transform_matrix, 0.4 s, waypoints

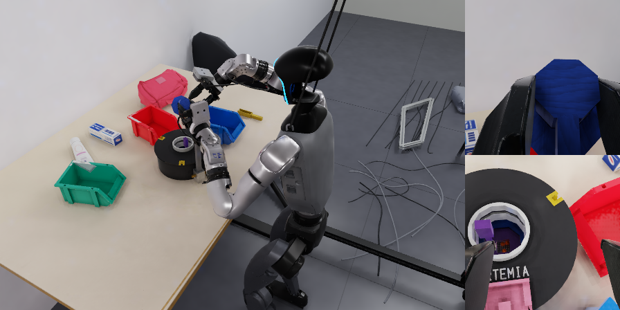R 390 -32 208, 49 63 -60, 83 -54 11, 59. L 355 57 263, 85 -42 31, -44 -90 1, 32. Camera -285 827 881, 40 -66 -64, -85 -52 0
right matrix: 0.256 0.834 0.488 0.390 0.555 -0.541 0.632 -0.032 0.791 0.109 -0.602 0.208; gripper: 0.059
left matrix: -0.273 -0.445 0.853 0.355 0.141 -0.896 -0.422 0.057 0.952 0.005 0.307 0.263; gripper: 0.032

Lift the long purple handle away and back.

right matrix: 0.256 0.834 0.489 0.386 0.554 -0.541 0.633 -0.017 0.792 0.109 -0.601 0.183; gripper: 0.042
left matrix: -0.537 -0.439 0.721 0.330 0.248 -0.899 -0.362 0.071 0.806 -0.016 0.591 0.278; gripper: 0.000
